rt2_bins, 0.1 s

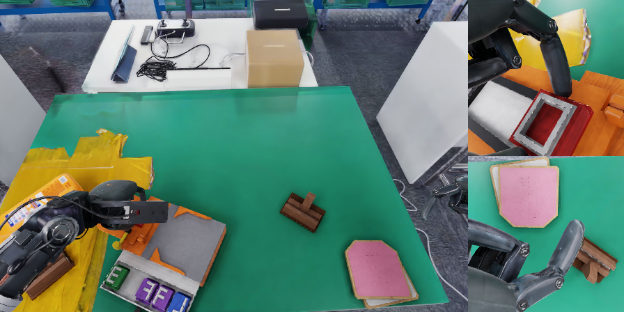R 291 -343 354, -47 53 -70, 88 31 -35, 62, tips 90 120 71, 58 148 148, 33 95 74, 11 104 76, -11 113 68. L 440 205 106, -6 -18 -98, -92 39 -2, 40, tips 51 -124 96, 3 -140 150, -10 -96 73, -31 -98 75, -50 -97 68. Camera 153 -23 734, 59 -2 -81, -2 -100 1

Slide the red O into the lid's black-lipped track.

0 128 128 128 128 128 128 105 128 128 128 128 128 128 128 128 128 128 128 128 128 128 128 127 128 128 128 128 128 255 128 128 128 128 128 128 128 128 128 128 128 128 128 128 128
